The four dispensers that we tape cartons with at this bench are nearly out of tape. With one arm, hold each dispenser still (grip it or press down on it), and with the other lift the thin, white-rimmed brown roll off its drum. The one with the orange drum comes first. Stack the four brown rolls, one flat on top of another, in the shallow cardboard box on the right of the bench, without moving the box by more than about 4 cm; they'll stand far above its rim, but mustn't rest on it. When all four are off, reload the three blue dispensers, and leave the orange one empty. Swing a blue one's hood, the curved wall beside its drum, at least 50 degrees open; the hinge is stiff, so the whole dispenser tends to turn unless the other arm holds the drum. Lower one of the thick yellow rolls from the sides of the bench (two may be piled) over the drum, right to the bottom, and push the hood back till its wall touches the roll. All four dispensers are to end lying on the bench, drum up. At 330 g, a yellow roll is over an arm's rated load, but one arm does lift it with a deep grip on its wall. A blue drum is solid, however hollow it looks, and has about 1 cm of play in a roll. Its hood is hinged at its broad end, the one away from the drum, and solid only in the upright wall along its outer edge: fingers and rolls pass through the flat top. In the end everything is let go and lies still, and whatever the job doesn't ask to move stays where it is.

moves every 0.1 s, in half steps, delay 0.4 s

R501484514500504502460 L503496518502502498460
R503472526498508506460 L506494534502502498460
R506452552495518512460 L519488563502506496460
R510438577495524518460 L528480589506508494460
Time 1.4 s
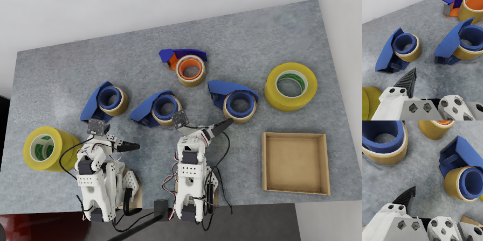C572 R483664290505581559590472532113 L422653290502567574596518481113

R517456601495532520460 L539486602504510492460
R521480613495536522465 L547490604506510492460
R525504615493540524480 L555494603506512492460
R527514617495542524491 L561494601508512490472
R516528591495530518500 L568500597508510490489
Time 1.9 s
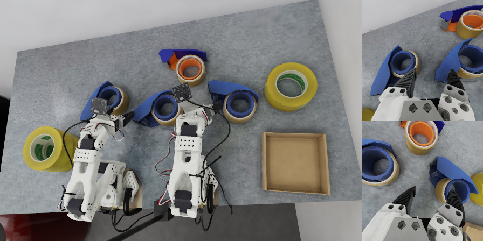C572 R485653303505583556596482519051 L426650306508564576596515478049

R505534566495518512500 L574506591506512490500
R494528534496508508500 L576514582506512490500
R488518509 L577520574506510492500
R490510502 L556518551502508494500
R494508498 L539508532504506496500
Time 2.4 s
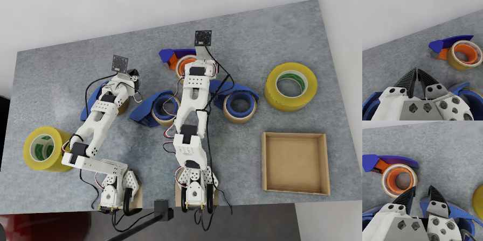C572 R491655332506585553599501488023 L443650333521559578595508469000

R494506498 L517502517
R494506498 L506500504
R494504500
R494504500
R496504498
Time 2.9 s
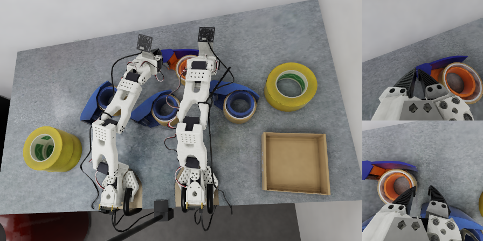C572 R491658335506586551599503484023 L457654347530555578592504462000

R496504498
hold
hold
hold
hold
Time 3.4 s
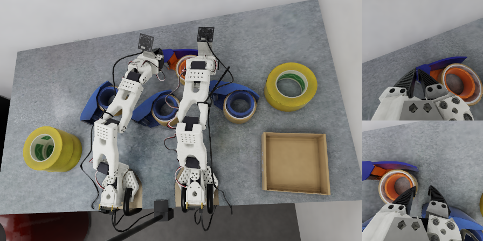C572 R490658335505586551599503484023 L458654347530554578592504462000

L502516496
L506532492
L508542492498502500500
L506542494
L502540490
L501534488
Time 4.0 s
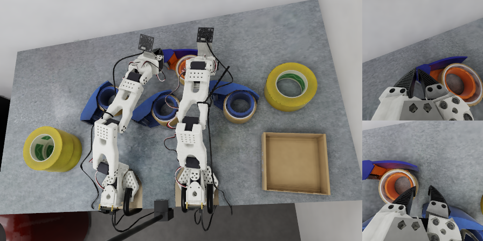C572 R490658335505586550599503485023 L458655347530554578592504462000

L499536488
L497540486492500502500
L497534486492500502500
L497532486490500504500
L497534486488500505500
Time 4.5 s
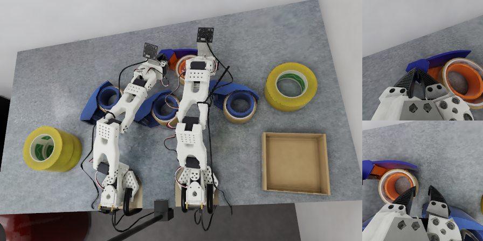C572 R490658335505586550599503485023 L459661347532550581592504461000

L497532486488500503500
L499532486488500503500
L497532486488500505500
L497528488490500504500
L498526490490500504500
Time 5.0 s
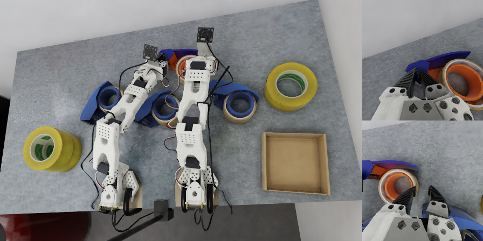C572 R490658335505586550599503485023 L459661347532547582592504461000

L500522490492500504500
L498518492494500502500
L498518494494500502500
L498516494494500504500
L500512494
L498512494
L498510496
L498510496
R494508500498496500500 L498510496
R490514500498494498500 L498510496
R484524499498492498500 L498510496
R484532497498492498500 L498510496
R492530498 L500510496
R498528498 L498510496
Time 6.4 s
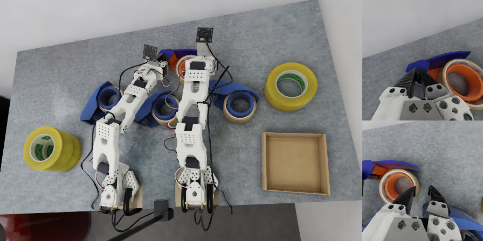C572 R489659335505586551599503485023 L459661347532547582592504462000

R510520498 L498510496
R520512497496502498500 L498510496
R518512499 L500510496
R516516499 L500510496
R512520497 L498510496
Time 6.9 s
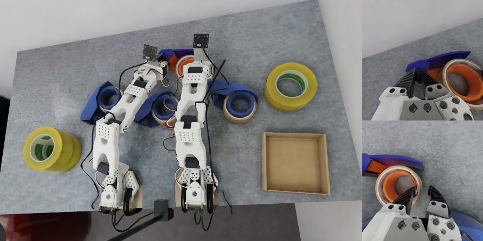C572 R487665335503586551599503488023 L459661347532547582592504462000

R504516500 L498510496
R504516498 L498510496
R504514496 L498510496
R502514496 L498510496
R502512496 L498508496
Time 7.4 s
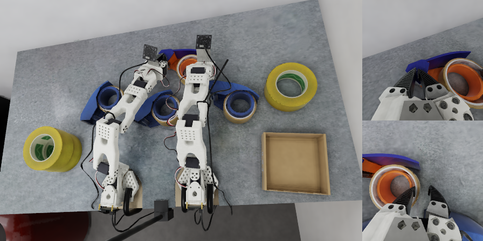C572 R489666335505586551599502488023 L459661347532547582592503462000

R502514494 L498510496
R502512494 L498510496
R502510496 L498510496
R502510496 L498510496
R502508496 L498510496
R502508496 L498510496
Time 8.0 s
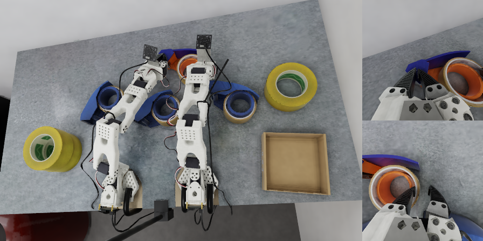C572 R489666336505585552599502488023 L459661347532547582592503462000

R500508496 L498510496
R500506496 L498510496
R500504496 L498510496
R500504498 L498510496
R500504498 L498508496
L498510496
L498510496
L500510496
L498510496
L498510496
L498510496
R500500500500500500477 L498510496
R500500500500500500477 L498510496
R500502498500500500488 L498510496
R500500500500498500495 L498510496
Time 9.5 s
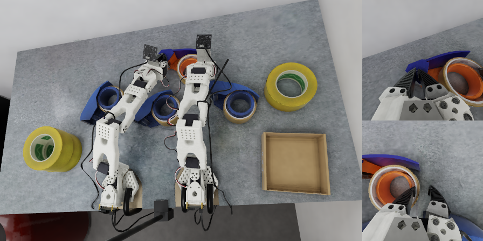C572 R489666336505585553599501489023 L459661347532547582592503462000

R500498502500500500495 L498508496
R500496502500500500495 L498510496
R500484506 L498510496
R499474512 L498510496
R502462510502502502495 L498510496
R502450510504506502495 L498510496
R502436510508506502495 L498510496
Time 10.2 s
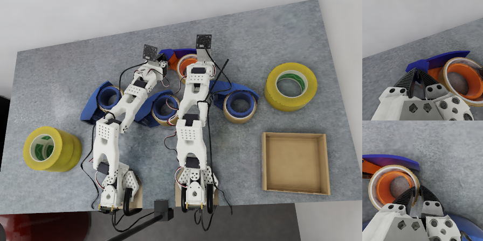C572 R489666336505585552599501489006 L459661347532547582592503462000

R501424512512506503495 L498510496
R506418508516506501495 L498510496
R510420504518506499495 L496510498
R519424487516510499495 L498496502498498500500
R529430473516512499495 L498486506
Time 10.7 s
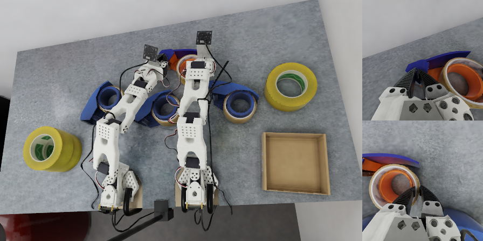C572 R489664335504590543599502488006 L459661347533548582592504461000

R546432450516522499495 L498474510
R549432438516524499495 L499458518
R559424427518532497495 L513444513508508506500
R566426413516538495495 L526430507518518511500
R570438411516544495495 L559434487529542525529
